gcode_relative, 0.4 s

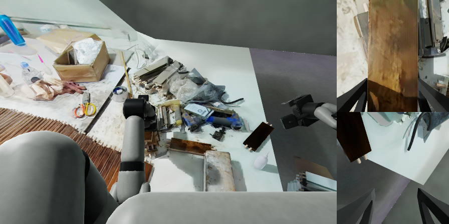R 548 -424 162, 71 17 -68, 57 43 70, 54. L 524 159 89, 47 0 -88, 1 -100 1, 59. Base. Camera 62 58 643, 70 0 -71, 0 -100 -1

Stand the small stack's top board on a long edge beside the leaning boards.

T1 G91 G1 X-20.0 Y51.4 Z2.7 A0.1 B5.2 C5.8 S55.3
T2 G91 G1 X-2.3 Y-7.6 Z41.1 A-11.1 B-0.3 C-0.8 S48.1
